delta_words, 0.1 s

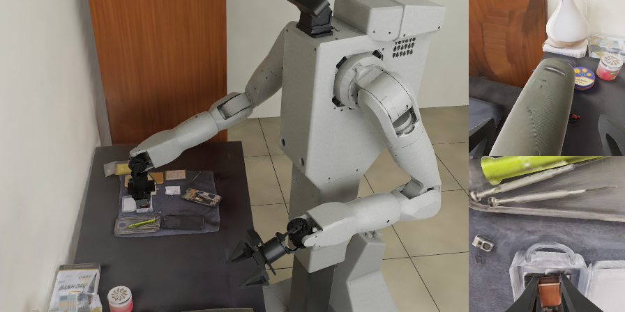R -354 1280 1535, 1 100 1, -99 1 -16, 19. L 7 1061 976, -85 38 -37, -40 1 92, 89. Base. Camera 1306, 0 56 83, 100 0 0

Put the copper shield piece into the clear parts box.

R left 1 near 1 tipaway 0 open 15 L right 0 tipaway 0 B500500500
